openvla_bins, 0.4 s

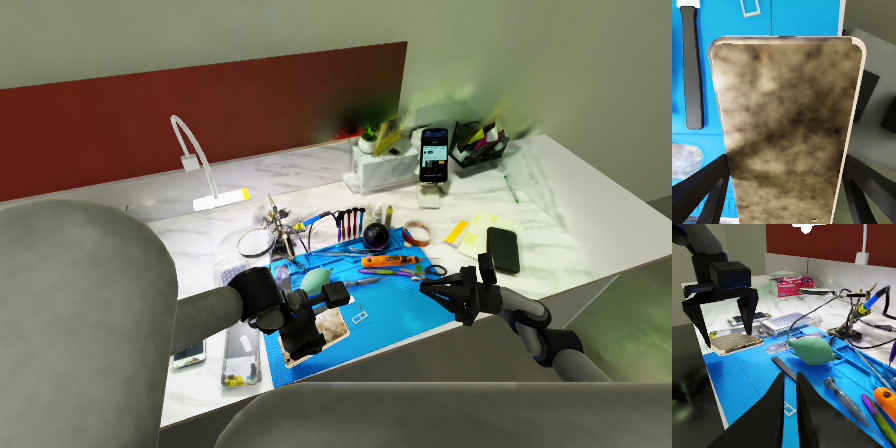R 178 127 658, -98 -14 15, 20 -70 69, 7. L -51 222 668, 29 58 76, 38 66 -65, 70. Base. Camera 721, 0 -70 -72

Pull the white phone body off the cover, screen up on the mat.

126 128 129 129 123 121 140 147 113 123 145 173 97 186 128 128 128
